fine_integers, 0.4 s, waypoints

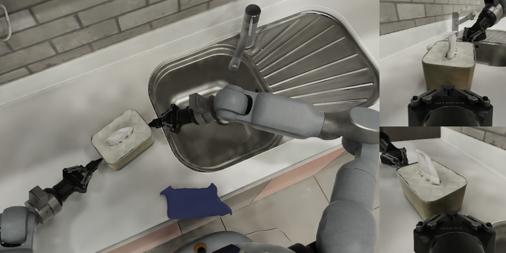R 531 29 47, 33 78 -54, 92 -39 1, 0. L 484 206 46, 43 -81 -39, -89 -46 -1, 0. Camera 113 66 1090, 32 -14 -94, -40 -92 0
53063,2870,4694,-19725,-13120,-10885,0,48371,20614,4650,19073,-11617,12671,0

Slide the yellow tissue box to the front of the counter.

53249,1998,5188,-19565,-13153,-10934,0,48100,21799,4844,19015,-11570,12714,0
